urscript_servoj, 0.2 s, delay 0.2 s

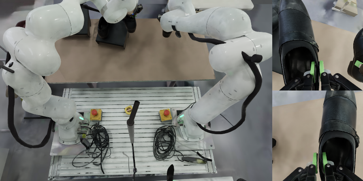R joints 39 0 -23 -125 -4 150 25, 608 -229 183, 41 9 -91, -3 -99 -12, 8. L joints -12 6 -29 -106 30 142 -76, 578 -19 273, 56 -15 -82, 24 -92 33, 6. Camera -250 -1 986, 40 -3 -92, -2 -100 2
servoj([0.6858, -0.0069, -0.3947, -2.1840, -0.0648, 2.6125, 0.4303]) # right
rq_move(229) # right
servoj([-0.2080, 0.1109, -0.4992, -1.8564, 0.5200, 2.4841, -1.3349]) # left
rq_move(235) # left

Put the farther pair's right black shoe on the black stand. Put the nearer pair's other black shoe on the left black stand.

servoj([0.7631, 0.0659, -0.3121, -2.1049, -0.2687, 2.6287, 0.7765]) # right
rq_move(254) # right
servoj([-0.0913, -0.0635, -0.3942, -2.0556, 0.1604, 2.6833, -0.7923]) # left
rq_move(255) # left
